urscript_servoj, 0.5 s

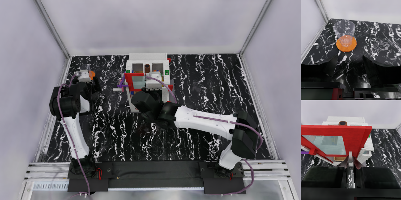R joints 65 94 75 -14 62 29, 296 9 254, 97 -2 -24, -1 -100 3, 10. L joints 8 125 47 66 0 0, 503 388 31, 97 15 -21, 15 -99 0, 82. Camera -183 11 959, 52 1 -86, 0 -100 -1
servoj([1.1366, 1.6450, 1.3067, -0.2461, 1.0889, 0.5005]) # right
rq_move(225) # right
servoj([0.1426, 2.1876, 0.8201, 1.1566, 0.0024, -0.0036]) # left
rq_move(13) # left

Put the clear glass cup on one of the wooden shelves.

servoj([1.1372, 1.6580, 1.3097, -0.2588, 1.0855, 0.5230]) # right
rq_move(255) # right
servoj([0.1605, 2.1945, 0.8442, 1.2213, -0.0187, -0.0108]) # left
